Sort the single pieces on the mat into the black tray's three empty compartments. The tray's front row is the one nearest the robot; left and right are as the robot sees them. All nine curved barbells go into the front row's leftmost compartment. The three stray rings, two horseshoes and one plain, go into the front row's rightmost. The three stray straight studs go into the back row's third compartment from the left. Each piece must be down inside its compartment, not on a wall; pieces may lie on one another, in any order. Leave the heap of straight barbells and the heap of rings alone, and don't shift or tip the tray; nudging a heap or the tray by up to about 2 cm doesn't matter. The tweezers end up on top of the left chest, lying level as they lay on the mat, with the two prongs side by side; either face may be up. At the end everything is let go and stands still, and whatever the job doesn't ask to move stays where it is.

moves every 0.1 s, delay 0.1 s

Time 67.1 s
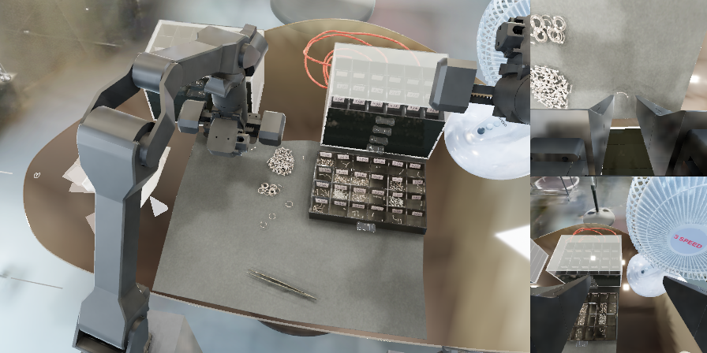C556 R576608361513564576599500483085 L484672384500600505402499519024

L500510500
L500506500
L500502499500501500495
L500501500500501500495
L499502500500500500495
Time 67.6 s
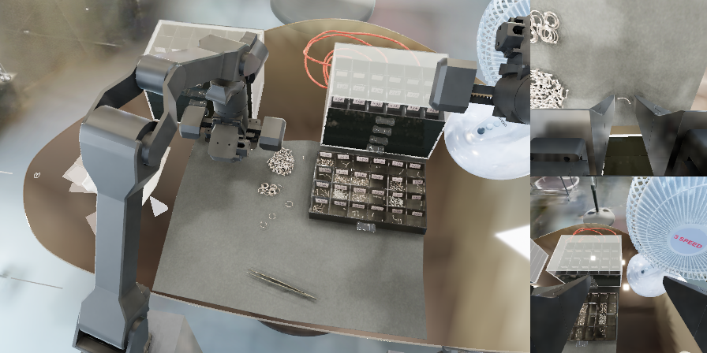C556 R576608361513564576599500483085 L485675384501600505402500519020

L499501500500499501495
L500501499500500500495
L499501500500500500495
L499502499500500500495
L499501499500500501495
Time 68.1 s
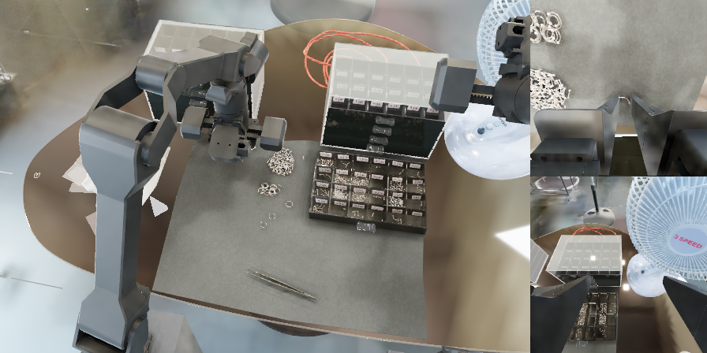C556 R576608361513564576599500483085 L485675383502600505402501519013

L499501499499500501495
L499501500499500500495
L499501501500500500495
L499501500500500500508
hold
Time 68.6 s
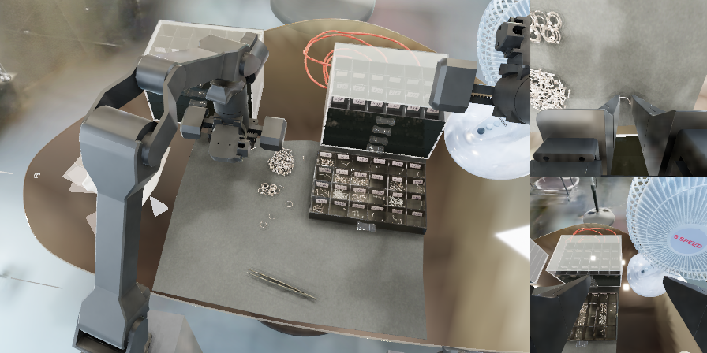C556 R576608361513564576599500483085 L485675383501600505402500519011

hold
hold
hold
L500487499
L500474500
L509472494
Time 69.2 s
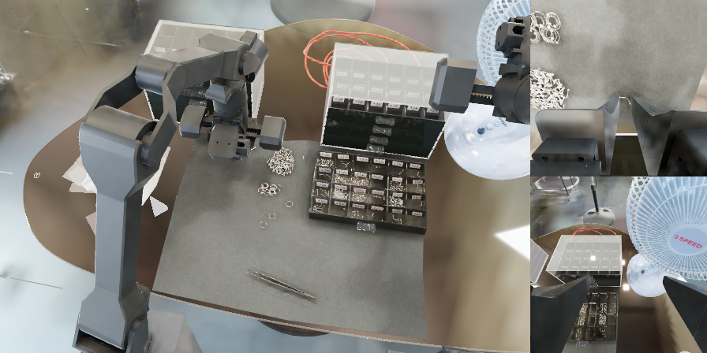C556 R576608361513564576599500483085 L484673383500600504402500519012

L518477488500500500500
L533488476499500500500
L541494468498499500500
L549498461497499499500
L550498461
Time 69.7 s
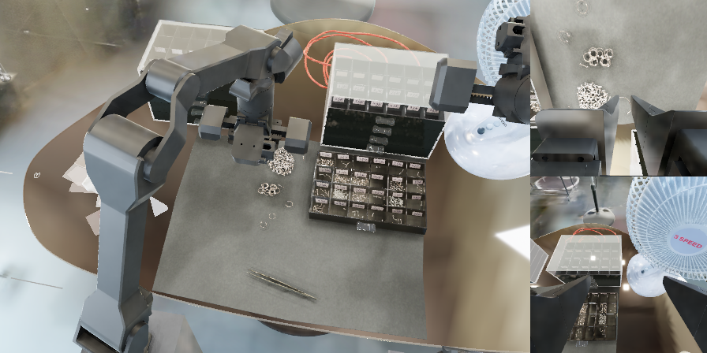C556 R576608361513564576599500483085 L494666375499600503402498519012

L549498462498500500500
L546498464497500500500
L539498470
L533498475498499499500
L523499483
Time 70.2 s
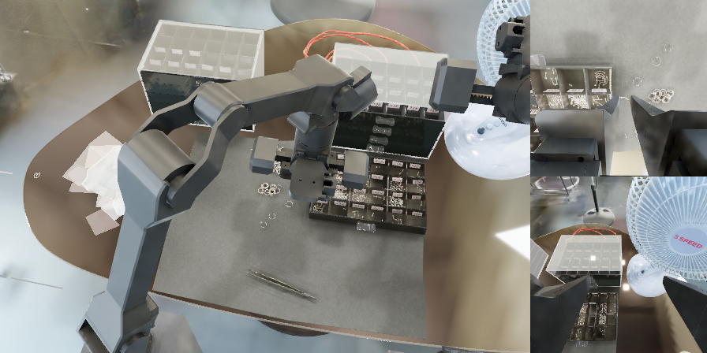C556 R576608361513564576599500483085 L517665355497600500402497518012

L517501487
L510506493
L506509497
L503511498
L502510499
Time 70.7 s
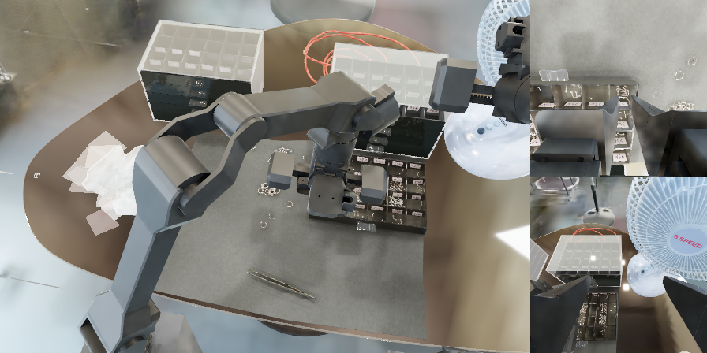C556 R576608361513564576599500483085 L523668351497600499402497517012

L502505499
L502501499
L502498499
L502498499
L502498499
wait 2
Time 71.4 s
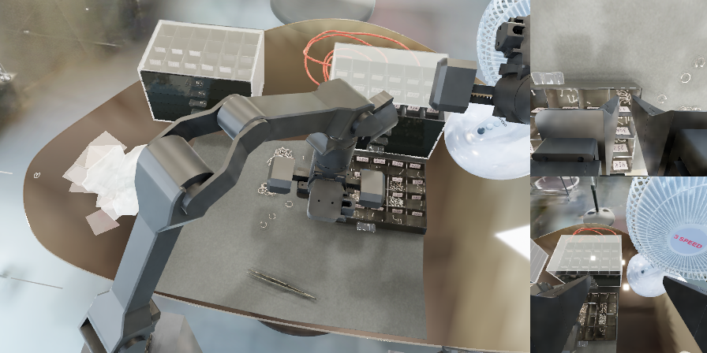C556 R576608361513564576599500483085 L523671350497600499401497517012

hold
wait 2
L500500500500500500514
L500500501500500500510
L501499500
L500497500
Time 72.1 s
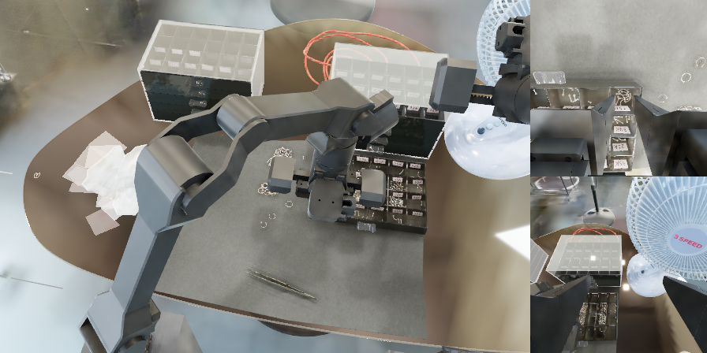C556 R576608361513564576599500483085 L523671350498600499401498517022

L500489500
L500482500
L499485503
L496492505
L488498513
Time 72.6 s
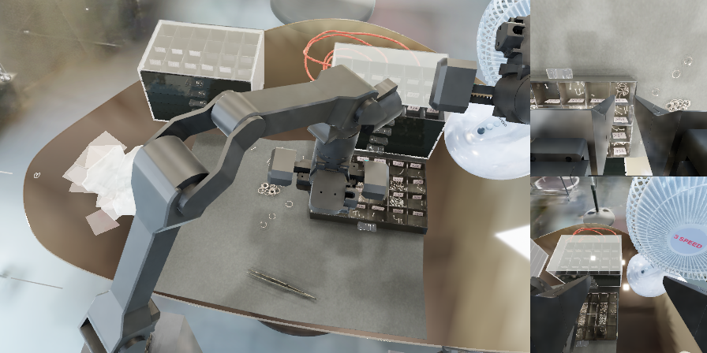C556 R576608361513564576599500483085 L523665351498600499401498517022

L481499521
L472500531500497500500
L467500536500494500500
L462500543500485500500
L460501545499478500500
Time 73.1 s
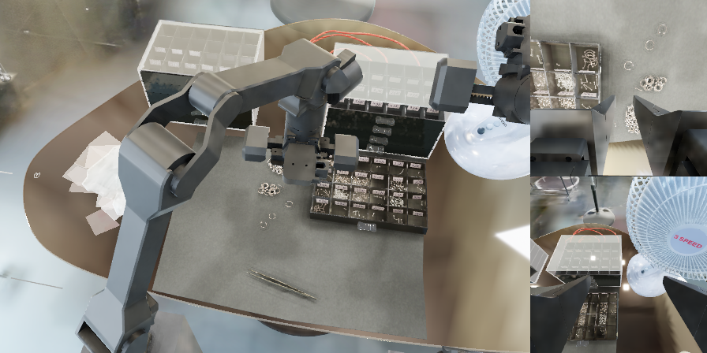C556 R576608361513564576599500483085 L511665365498600499400498510022

L461504544499472500500
L462507542500469500500
L472508531500473500500
L481507522500479500500
L492505510500490501500
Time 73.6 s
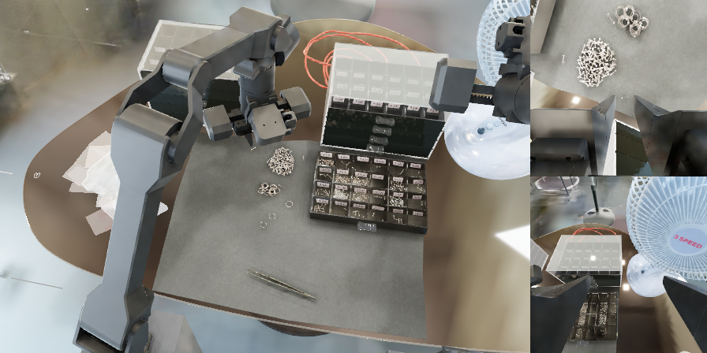C556 R576608361513564576599500483085 L495667384499600498407498464022

L497502503500497500500
hold
hold
hold
hold
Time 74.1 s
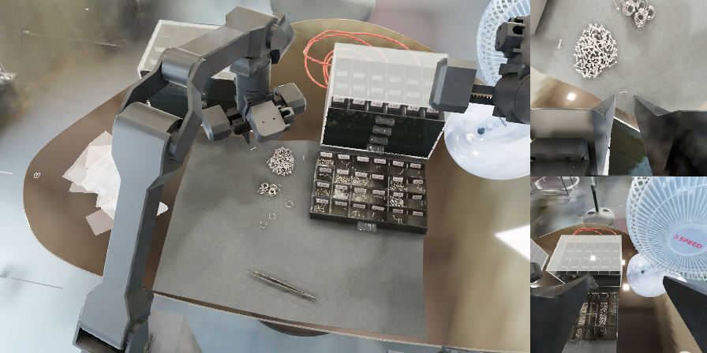C556 R576608361513564576599500483085 L494668386499600498409498459022

L500503500
L500506500
L499510500
L499513500
L500514499
L500513500
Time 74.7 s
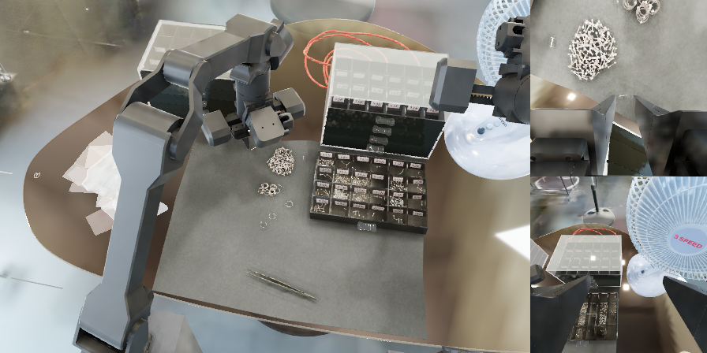C556 R576608361513564576599500483085 L493672386499600498409498459022

L500509500
L500506500
L500502500500500500495
L500502499499500501495
L500502499499500501495
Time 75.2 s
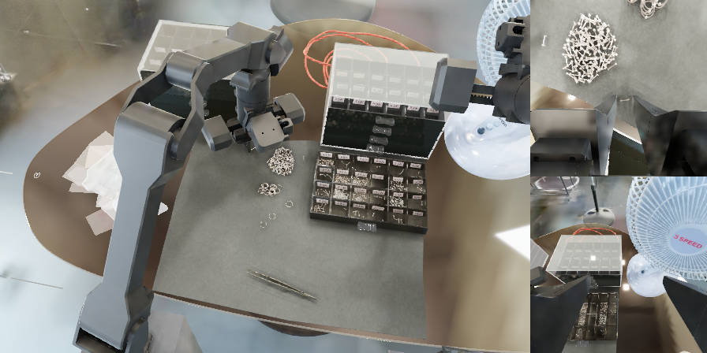C556 R576608361513564576599500483085 L494675386499600498409499459016

L498502499499500501495
L500502499499500500495
L499501499500500500495
L499501500500500500495
L499501499499500501495
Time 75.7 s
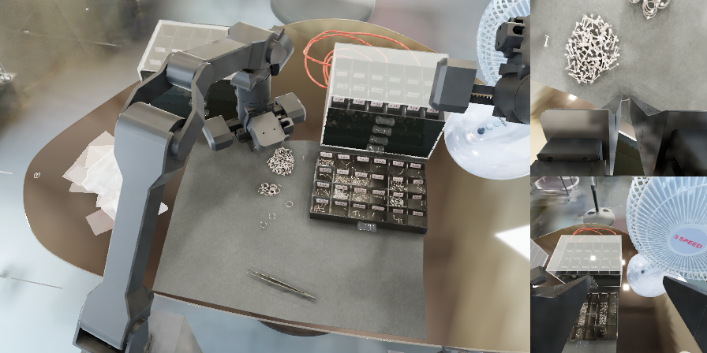C556 R576608361513564576599500483085 L494675386500600498409499459008

L500501500499500501495
L500501500500500500495
L500501500500500500508
L499502499
hold
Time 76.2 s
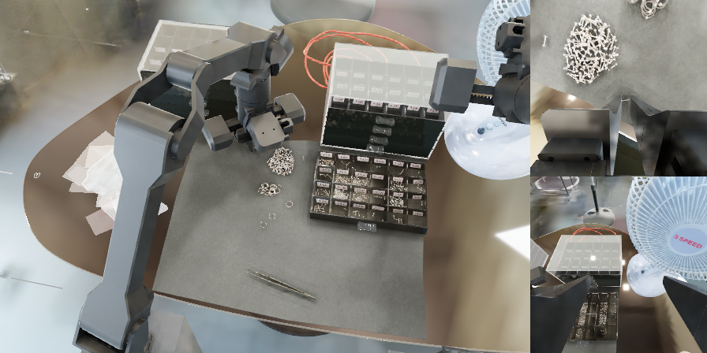C556 R576608361513564576599500483085 L494675386499600498409499459007

hold
L500486500
L500471500
L503469488502503501500
L506474476504506501500
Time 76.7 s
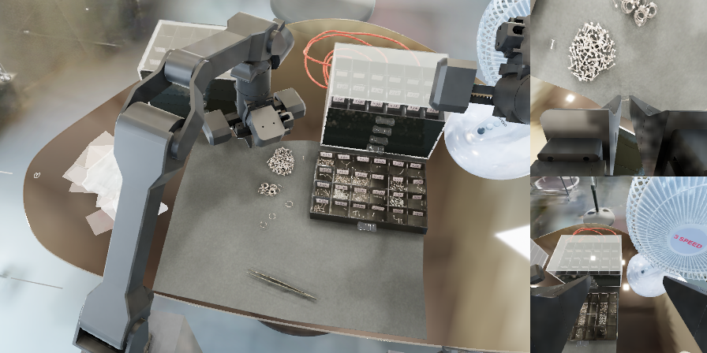C556 R576608361513564576599500483085 L493671385498600496409497459008

L516488472506512502500
L524494476509517502500
L533498483511521502500
L539497488512523502500
L545497494512522501500
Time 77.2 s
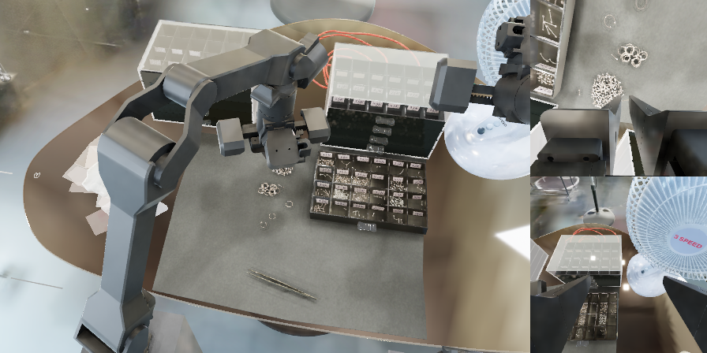C556 R576608361513564576599500483085 L503665373496599511401498485008

L548498498511521500500
L550497502509517500500
L550497504508514499500
L548497504505508499500
L545498504502503499500
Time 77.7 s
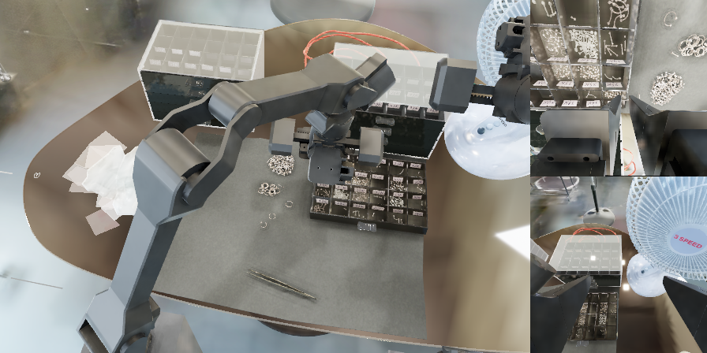C556 R576608361513564576599500483085 L524665372501597525401498514008

L539498504
L533501502
L524502502
L516502501
L508500501
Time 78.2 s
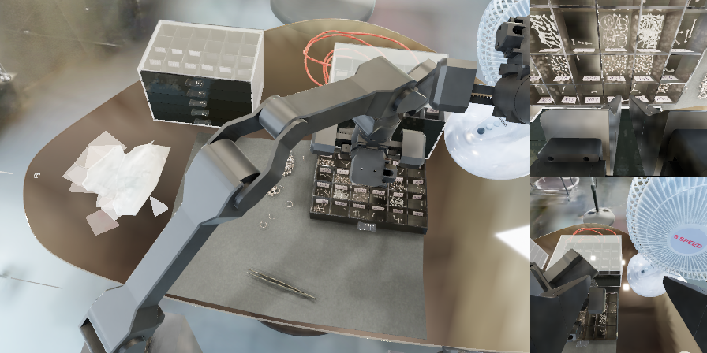C556 R576608361513564576599500483085 L542667373502596527402497517008

L504498500
L501498500
L500498501
L501497500
L501497500
L501498500
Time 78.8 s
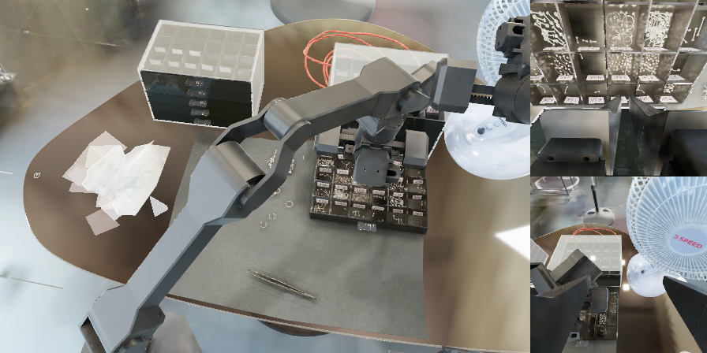C556 R576608361513564576599500483085 L544667374502596527401497517008

hold
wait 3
L501502501
L502505501
L501509501
L500512500
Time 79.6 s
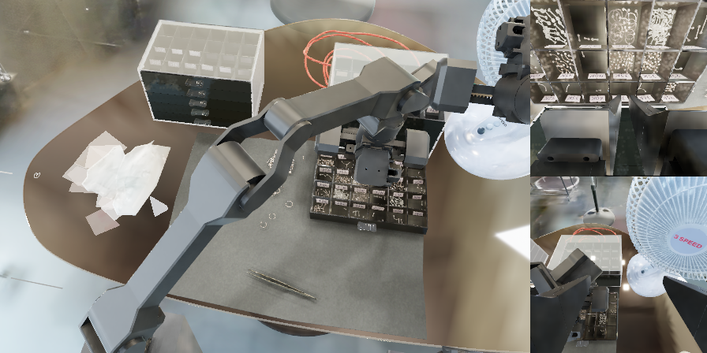C556 R576608361513564576599500483085 L544668374503596527401498517008

L500510500
L500506500
L500503500
L499502500
hold
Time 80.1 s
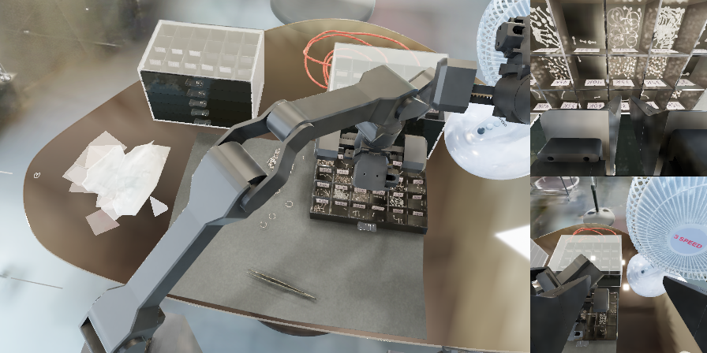C556 R576608361513564576599500483085 L544671374502596527401498517008

hold
hold
L500500499500501500514
L500500499500500500507
L501499499
L501496500
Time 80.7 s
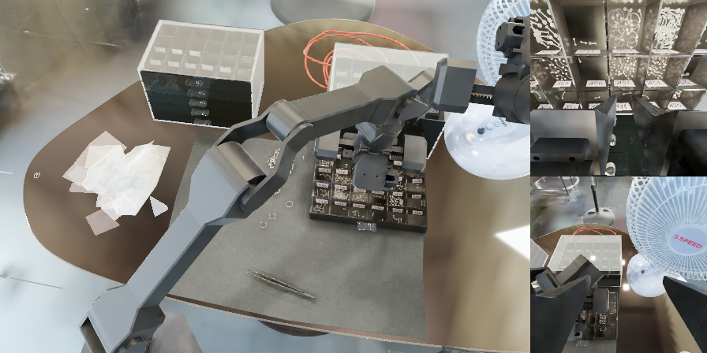C556 R576608361513564576599500483085 L544671374503596527401498517014

L500490500
L500483500
L495486499
L489492497499501501500
L473499496498502501500
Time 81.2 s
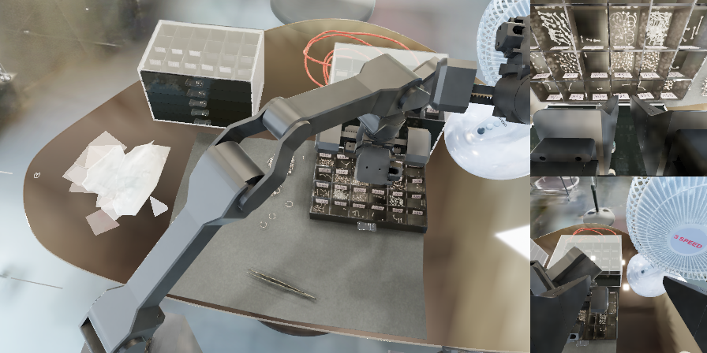C556 R576608361513564576599500483085 L544665373502596527401498517014

L462499495497503500500
L453504507497503500500
L451507518497504501500
L459509523498504501500
L469508523498503500500
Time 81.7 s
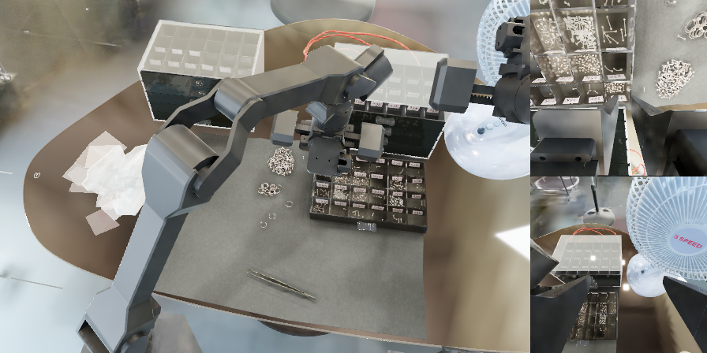C556 R576608361513564576599500483085 L526666376503597523402498521014

L486505513
L496502504
hold
hold
hold
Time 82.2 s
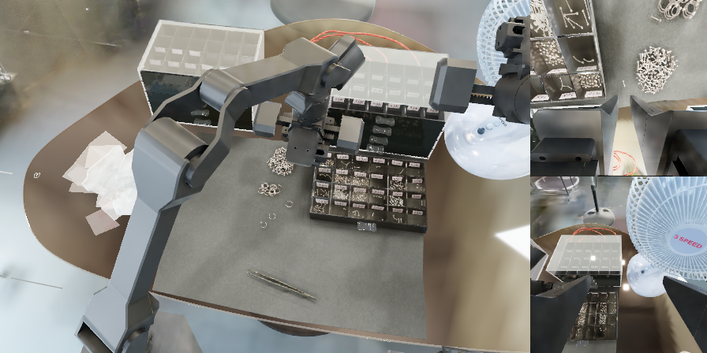C556 R576608361513564576599500483085 L518668382504598520403499524014

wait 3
L499503499
L498506500
L499511500
L500513500
L500514500
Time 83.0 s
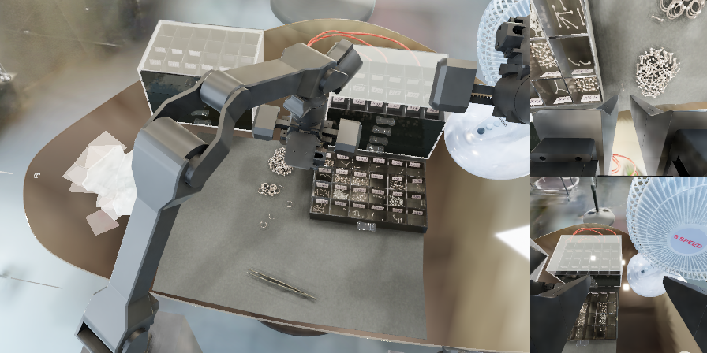C556 R576608361513564576599500483085 L518671382504598521403499524014

L499514499
L500509500
L500506500
L500504500
L499504500
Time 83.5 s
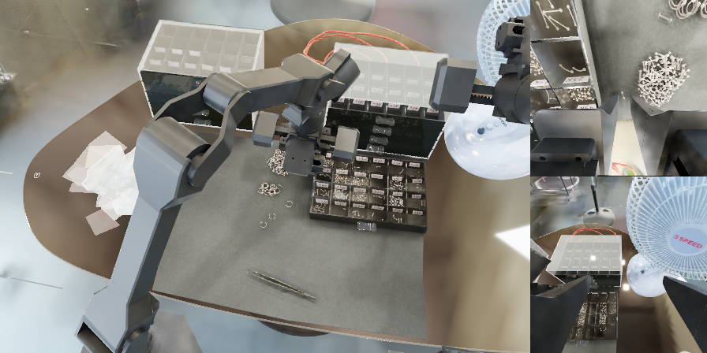C556 R576608361513564576599500483085 L518675382504598521403499524014

L500503500
L500503500
L500503500
L500503500
L500503500
L500503500
L500503500
L500503500
L500503500
L500503500
L500503500
L500501500
L501500499
L501501499500500501495
L500501500500500501495
L500501500500500500495
L498502500500499500495
L500501500500500500495
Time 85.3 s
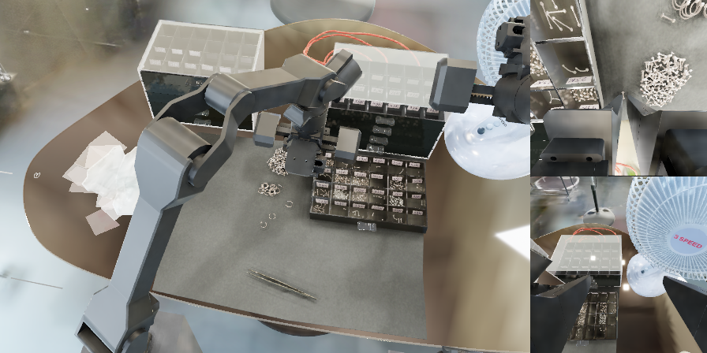C556 R576608361513564576599500483085 L518675381504598521403499524005

L499502500
hold
hold
L499501500500500500508
hold
hold
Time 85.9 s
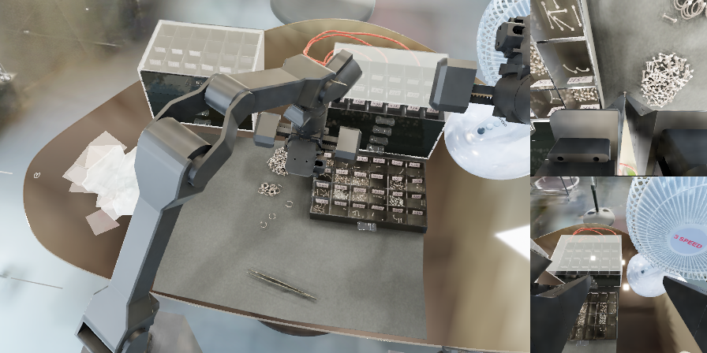C556 R576608361513564576599500483085 L519675381504598521403499524000

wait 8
L499497500
L499494500
L500487501
L501481503
L502481502
L501486501
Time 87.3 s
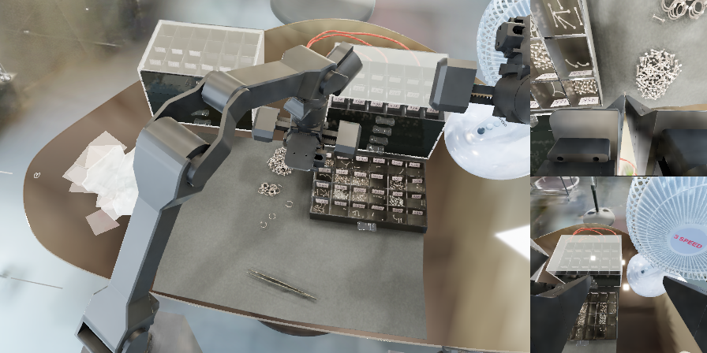C556 R576608361513564576599500483085 L518670382503598520403498523000

L501492501
L502496500
L502497500
L502497500
L502497500
L502498500
hold
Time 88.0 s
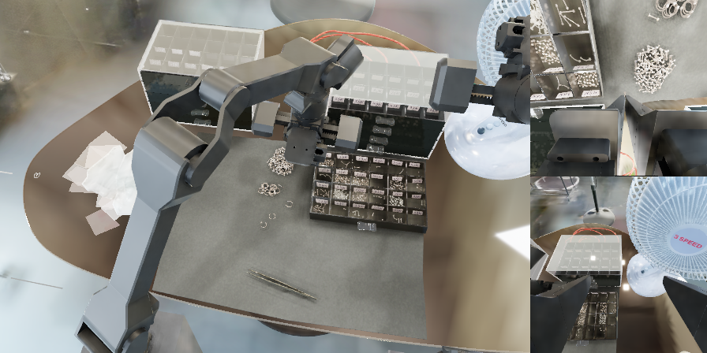C556 R576608361513564576599500483085 L518668382503598521403498523000

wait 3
L509493492500499500500
L518487484501498500500
L532490478502497500500
L540496476503497500500
L542499486503496499500
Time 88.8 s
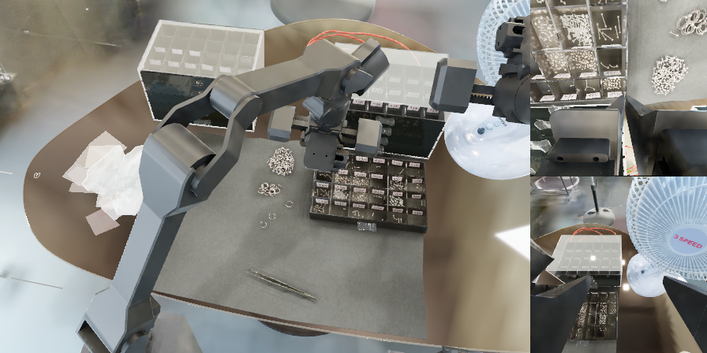C556 R576608361513564576599500483085 L525664377503597522402498522000

L541500495503496499500
L532501504502497500500
L525503505501498500500
L514508504
L506512502
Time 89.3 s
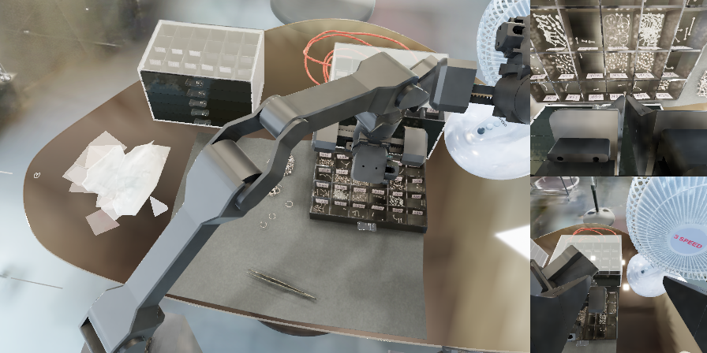C556 R576608361513564576599500483085 L543665374502596527401498517000

L502514501
L501513500
L500507500
L500503501
hold
